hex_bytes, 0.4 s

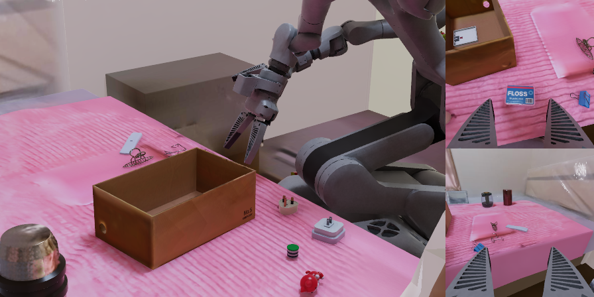R 58 671 2144, -90 37 -24, -27 -3 96, 119. L 42 745 1769, -42 88 -22, -45 1 89, 108. Camera 833, 0 38 92, 100 0 0

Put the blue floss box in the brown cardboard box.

8008008008008008000217C28138477E480380A17B
